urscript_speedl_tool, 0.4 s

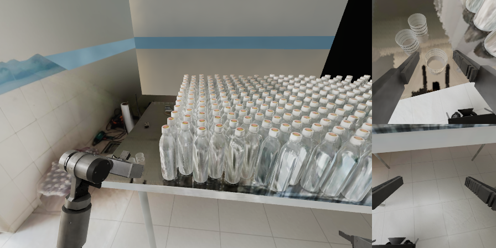R 498 539 275, 19 68 71, 97 0 -26, 92. L -205 496 522, 21 71 67, 95 0 -30, 51. Base. Head 14 30. Camera 535, -1 50 87, 100 1 0

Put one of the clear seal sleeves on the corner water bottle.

speedl(in_tool([0.000, 0.000, 0.000, 0.00, 0.00, 0.00]), a=5) # right
rq_move(0) # right
speedl(in_tool([-0.009, 0.001, 0.014, -0.01, -0.01, 0.00]), a=5) # left
rq_move(116) # left
set_base([0.000, 0.000, 0.000])
set_head([0.00, 0.00])
